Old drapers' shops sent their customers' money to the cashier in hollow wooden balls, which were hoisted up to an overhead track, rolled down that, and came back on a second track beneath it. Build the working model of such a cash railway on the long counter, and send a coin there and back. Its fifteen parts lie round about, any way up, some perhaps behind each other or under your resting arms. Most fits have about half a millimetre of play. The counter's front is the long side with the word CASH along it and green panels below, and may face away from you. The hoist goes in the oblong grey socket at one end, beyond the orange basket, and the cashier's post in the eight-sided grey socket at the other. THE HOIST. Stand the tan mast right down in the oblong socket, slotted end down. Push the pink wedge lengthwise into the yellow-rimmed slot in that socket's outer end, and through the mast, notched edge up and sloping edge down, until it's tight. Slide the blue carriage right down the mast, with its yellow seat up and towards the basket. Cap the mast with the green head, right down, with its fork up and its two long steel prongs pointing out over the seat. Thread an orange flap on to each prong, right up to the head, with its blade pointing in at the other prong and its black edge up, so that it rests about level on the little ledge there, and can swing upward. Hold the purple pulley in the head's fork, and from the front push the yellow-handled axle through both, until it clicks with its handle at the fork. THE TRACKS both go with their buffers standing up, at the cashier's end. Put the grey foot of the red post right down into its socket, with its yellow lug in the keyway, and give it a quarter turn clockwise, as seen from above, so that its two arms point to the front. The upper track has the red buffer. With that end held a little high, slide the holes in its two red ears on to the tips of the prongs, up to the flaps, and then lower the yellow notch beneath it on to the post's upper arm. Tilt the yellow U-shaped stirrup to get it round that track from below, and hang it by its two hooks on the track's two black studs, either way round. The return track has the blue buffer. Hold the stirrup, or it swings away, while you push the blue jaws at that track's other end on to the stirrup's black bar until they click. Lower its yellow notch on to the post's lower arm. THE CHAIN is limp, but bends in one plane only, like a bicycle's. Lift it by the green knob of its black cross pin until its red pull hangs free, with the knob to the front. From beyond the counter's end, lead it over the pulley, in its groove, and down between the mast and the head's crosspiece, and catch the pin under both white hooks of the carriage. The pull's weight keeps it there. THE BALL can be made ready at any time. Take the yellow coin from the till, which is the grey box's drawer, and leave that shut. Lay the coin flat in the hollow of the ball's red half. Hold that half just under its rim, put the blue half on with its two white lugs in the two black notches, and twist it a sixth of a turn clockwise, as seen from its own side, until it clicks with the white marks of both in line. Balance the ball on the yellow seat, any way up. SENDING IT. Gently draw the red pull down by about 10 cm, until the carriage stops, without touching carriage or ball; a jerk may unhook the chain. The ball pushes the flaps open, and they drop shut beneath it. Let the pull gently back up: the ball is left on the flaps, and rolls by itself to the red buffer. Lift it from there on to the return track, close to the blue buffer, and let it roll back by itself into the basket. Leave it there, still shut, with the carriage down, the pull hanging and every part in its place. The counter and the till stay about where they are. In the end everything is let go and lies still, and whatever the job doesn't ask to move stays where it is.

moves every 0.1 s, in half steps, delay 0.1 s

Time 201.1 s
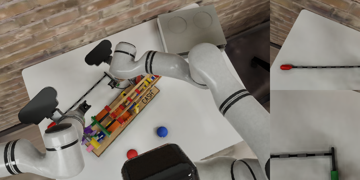C574 R484739324488599512569499572032e541638299 L458690286486591539570482569020e419617243

R492534497
R492530497
R493520496
R494512494
